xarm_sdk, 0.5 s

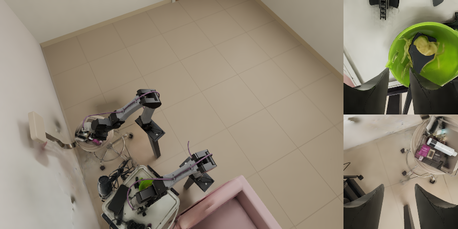R 298 -376 112, 63 -44 -64, -58 -82 -1, 45. L 291 144 106, 41 -7 -91, -20 -98 -2, 29. Camera 246 259 1342, -30 -30 -91, -71 70 0
right.set_servo_cartesian([298.2, -375.7, 111.6, -179.3, -50.0, -35.7])
right.set_gripper_position(442)
left.set_servo_cartesian([290.6, 143.7, 106.4, -178.9, -24.7, -11.8])
left.set_gripper_position(286)

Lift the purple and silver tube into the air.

right.set_servo_cartesian([298.4, -375.5, 111.6, -179.3, -50.1, -35.7])
right.set_gripper_position(438)
left.set_servo_cartesian([344.5, 197.0, 85.7, -177.8, -46.0, 23.5])
left.set_gripper_position(294)
